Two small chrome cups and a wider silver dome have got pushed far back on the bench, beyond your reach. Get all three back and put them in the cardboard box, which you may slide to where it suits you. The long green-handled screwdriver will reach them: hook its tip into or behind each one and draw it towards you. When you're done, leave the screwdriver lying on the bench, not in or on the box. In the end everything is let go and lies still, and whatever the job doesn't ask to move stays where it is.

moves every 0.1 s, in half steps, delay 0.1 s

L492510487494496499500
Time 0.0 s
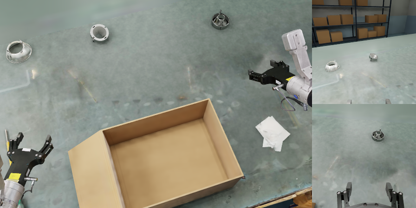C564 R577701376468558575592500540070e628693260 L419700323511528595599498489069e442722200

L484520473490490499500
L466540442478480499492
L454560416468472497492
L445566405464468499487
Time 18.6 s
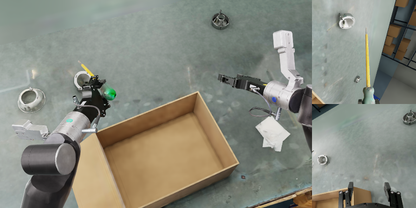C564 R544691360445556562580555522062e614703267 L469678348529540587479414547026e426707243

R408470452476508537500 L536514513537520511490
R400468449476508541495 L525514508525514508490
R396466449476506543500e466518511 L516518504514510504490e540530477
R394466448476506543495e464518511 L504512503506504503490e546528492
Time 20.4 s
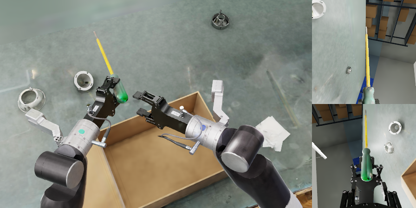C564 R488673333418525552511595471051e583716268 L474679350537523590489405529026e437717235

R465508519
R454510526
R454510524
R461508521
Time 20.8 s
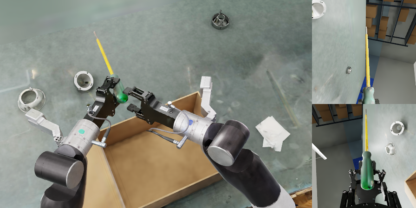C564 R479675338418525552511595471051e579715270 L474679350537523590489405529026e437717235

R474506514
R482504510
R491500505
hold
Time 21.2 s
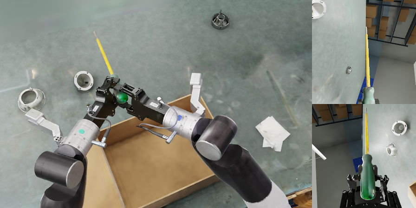C564 R476676340418525552511595471051e577714271 L474679350537523590489405529026e437717235

hold
hold
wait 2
R500502500500500500460
R500502500500500500460
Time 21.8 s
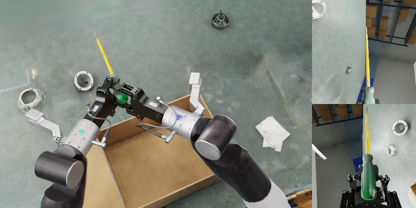C564 R476676340418525552511595471039e577714271 L474679350537523590489405529026e437717235

R500500500500500500462
R500500500500500500476
R500502500500500500475
R500502500500500500475
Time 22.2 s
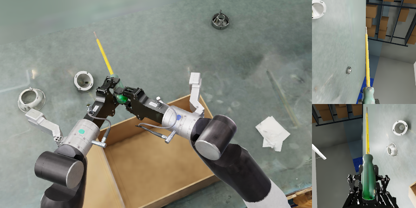C564 R476676340418525552511595471026e577714271 L474679350537523590489405529027e437717235

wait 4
L500500500500500500530
L500500500500500500530
L500500500500500500526
L500500500500500500508
hold
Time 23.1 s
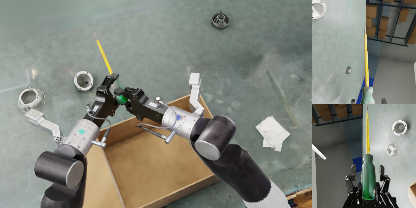C564 R476676340418525552511595471026e577714271 L474679350537523590489405529054e437717234

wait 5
L496498489
L489494476
R514496512496506497490 L473492450497500504500
R529496522492512497490 L458490427495502507500e482506459
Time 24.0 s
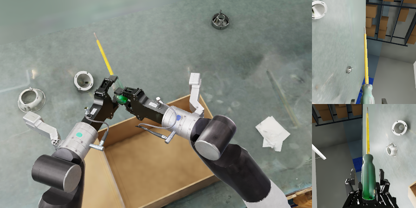C564 R477677341419527552512594469026e577713272 L472678345538524589490405530054e435717233

R564488548486526496490 L452518469488502527500e462484496
R589486566481536491490e524464542 L451544519480504543500
R602480578479540491490e536448556 L451552543475506549495
R604480580479540491490 L452548550477506549495
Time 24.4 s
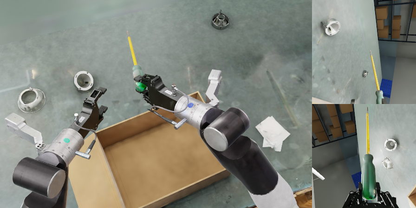C564 R493676352435540565508588454026e580708278 L463686344532545583515411543054e427711235

R605484582481538491490 L456550550477506549493e443426558
R607486582483536491490e556430547 L456550550477506549495e449422557
R609494583485530494490e569430536 L450552549474506551494
R615498585489526492490 L454550552475506549500
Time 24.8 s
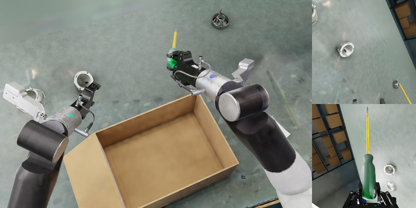C564 R515674369454552572500581441026e588697286 L454698354515569571547432556046e418697247

R611508583491520495490 L456548552477506547494
R608510578492516497490 L450548549477504549495
R606514576492514497490e536472503 L450548549474504551494e507410564
R600514573494512497490e530472504 L452546552474506551500
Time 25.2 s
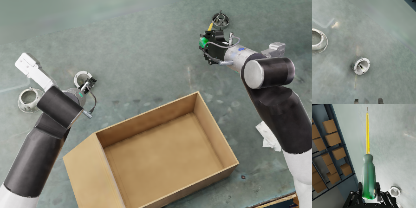C564 R539677387466559573496577436026e596690289 L443712365488583555570468564038e420681261

R577508556496510497490 L458542551477506547494
R549506535496506499490 L463544547477506545500
R522500515 L475530535483504532500
R509498505 L489518523491502519500
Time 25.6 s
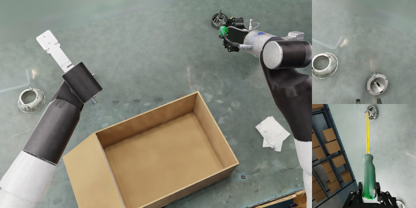C564 R548679393469561573494576435026e599687289 L437720373467583544577497563034e427672271

L492508511497502510500e512478514
Le501482506
L492492503
L494496501
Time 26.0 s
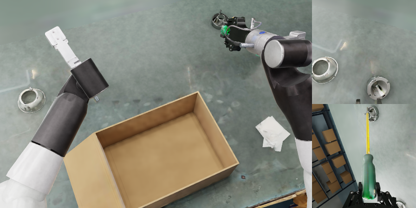C564 R548679393469561573494576435026e599687289 L437720374465583543578500562034e430670273

L496498499
hold
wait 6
R492504503
R483508504
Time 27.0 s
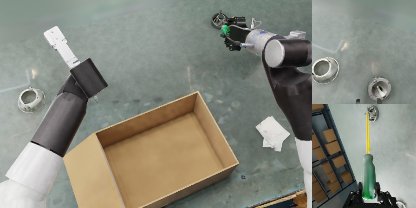C564 R547679393469560573494576435026e597687290 L436720374465583543578500563034e430670273

R465518507
R450526513502500500490
R449534517
R459540518
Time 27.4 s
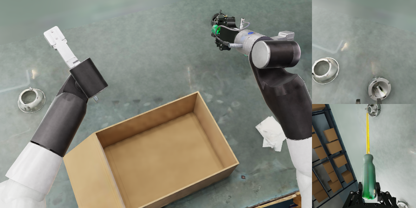C564 R539682396468559574494577436026e594688290 L436720374465583543578500563034e430670273

R483542522
R501540522
R508532517
R504522511e484512498
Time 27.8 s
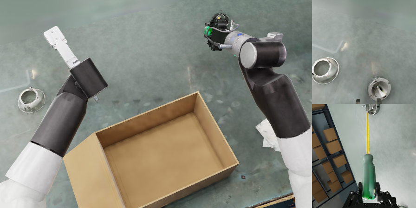C564 R539689401469559574494577436026e591690290 L436720374465583543578500563034e430670273

R500512498e487514494
R498510486
R502504470
R506506458498502502490
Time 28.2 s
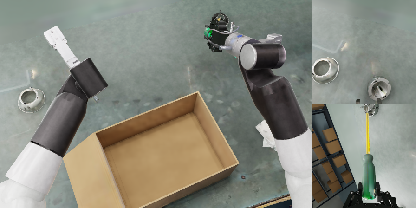C564 R538689398468559574494577436026e591693289 L436720374465583543578500563034e430670273

R512502445499506508490
R517500436500508514490
R522500432499508518490
R524500433499508518490
